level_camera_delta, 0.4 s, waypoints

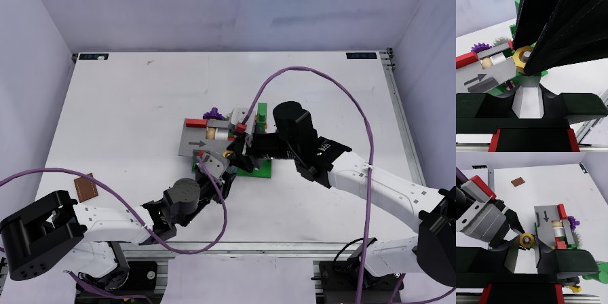R -16 736 400, -91 35 21, 22 -3 98, 30. L -16 819 396, 60 20 78, 80 -1 -61, 30. Camera 955, -2 88 48, 100 2 0

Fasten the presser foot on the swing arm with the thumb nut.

R500500500499501500470 L500500500500500500522
